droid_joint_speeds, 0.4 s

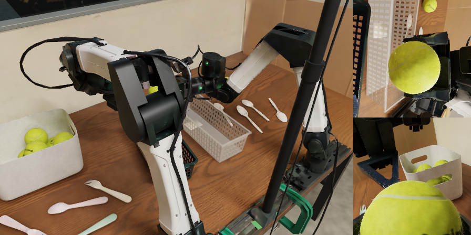R joints 21 112 54 61 -54 16, 399 39 215, 28 96 1, 93 -26 -25, 65. L joints -1 109 100 -66 60 -16, 397 107 256, 12 -86 -50, 7 -49 87, 91. Camera -193 437 655, 63 -49 -60, -61 -79 1

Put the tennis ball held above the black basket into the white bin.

[0.00, 0.00, 0.00, 0.00, 0.00, 0.00, 0.75, -0.32, -0.01, -0.32, 0.79, -0.11, -0.58, 0.00]
